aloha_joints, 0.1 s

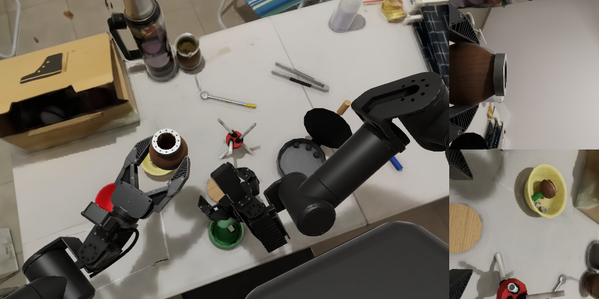R joints 110 -154 -54 -120 -96 -18 -72, 333 22 67, 60 22 -76, 35 -94 0, 108. L joints 114 112 57 -110 46 -49 14, 394 102 259, 63 -77 5, -77 -63 0, 80. Camera 166 63 862, 30 -10 -95, -32 -95 0
[1.992, 1.953, 0.991, -1.916, 0.802, -0.859, 0.245, 0.74, 1.914, -2.689, -0.936, -2.102, -1.679, -0.310, -1.261, 1.00]

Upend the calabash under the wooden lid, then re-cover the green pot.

[1.992, 1.953, 0.991, -1.916, 0.802, -0.859, 0.245, 0.36, 1.932, -2.699, -0.932, -2.077, -1.671, -0.317, -1.256, 1.00]
